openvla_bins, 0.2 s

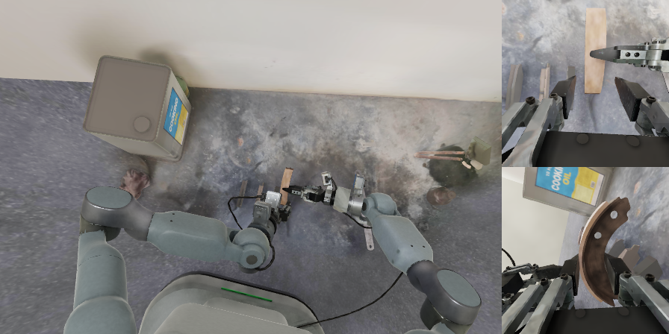R 121 72 1112, -94 -18 29, 32 -15 94, 31. L 100 107 1083, 34 -32 89, 94 18 -29, 47. Camera 1268, 0 -14 -99

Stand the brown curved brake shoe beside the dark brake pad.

128 128 128 128 128 128 0 133 122 141 128 127 128 122
